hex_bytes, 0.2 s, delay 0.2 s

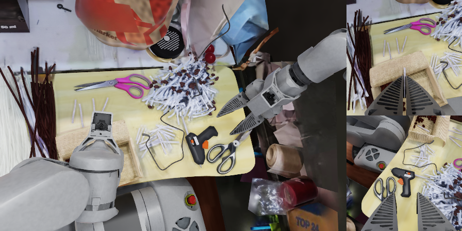R 347 686 204, -28 94 -22, -61 1 79, 54. L -6 705 117, 0 96 29, 100 1 -2, 3. Camera 799, 25 93 29, 97 -26 0

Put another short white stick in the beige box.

8008008008008008008AB7798778347FD802801FFF
